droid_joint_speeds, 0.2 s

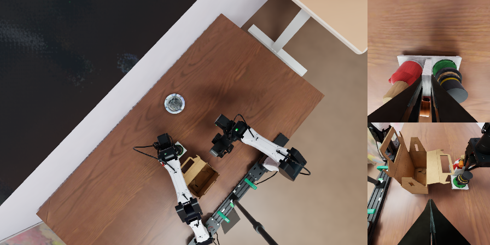R joints 5 88 60 -59 -50 -84, 255 -104 168, -1 76 -65, 100 0 -2, 0. L joints -27 135 118 -72 -2 -23, 420 49 75, 4 2 -100, -7 -100 -2, 13. Camera 358 -5 1345, 10 -9 -99, -75 -66 -1

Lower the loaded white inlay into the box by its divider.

[0.00, 0.00, 0.00, 0.00, 0.00, 0.00, 1.00, 0.01, -0.03, -0.06, 0.04, 0.00, 0.01, 1.00]
